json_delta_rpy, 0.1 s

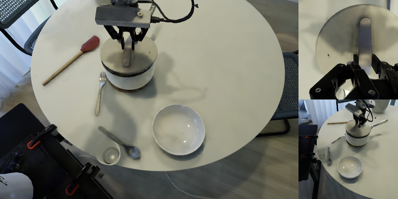R 575 30 178, -10 -4 -99, -58 81 2, 26. Camera 273 -321 671, 35 30 -89, 65 -76 0

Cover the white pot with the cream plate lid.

{"arm": {"position": {"x": -0.7, "y": 0.9, "z": -1.8}, "rotation": {"roll": -0.1, "pitch": -0.1, "yaw": 0.3}, "grip": 0.00}}
